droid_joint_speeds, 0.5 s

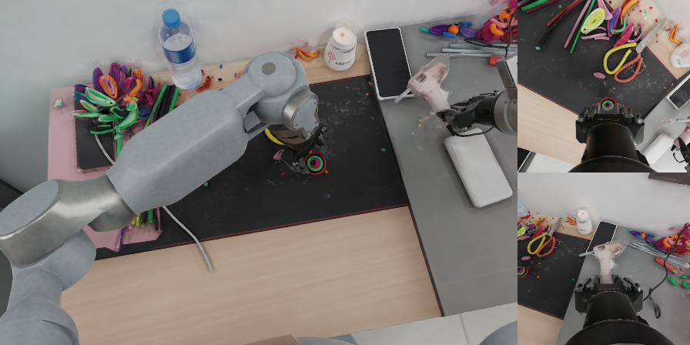R joints -110 -10 35 104 91 -23 4, 424 -441 89, 45 11 -89, 23 -97 0, 28. L joints 16 -84 43 -77 -153 -11 -79, 394 -177 55, -7 -26 -96, 57 -80 18, 43. Camera 104 -2 989, 30 -7 -95, -23 -97 0

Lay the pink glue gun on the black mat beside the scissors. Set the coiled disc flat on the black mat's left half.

[0.08, -0.15, -0.15, -0.13, -0.45, 0.16, -0.60, 1.00, -0.13, 0.00, 0.09, 0.03, -0.01, 0.69, 0.06, 0.63]
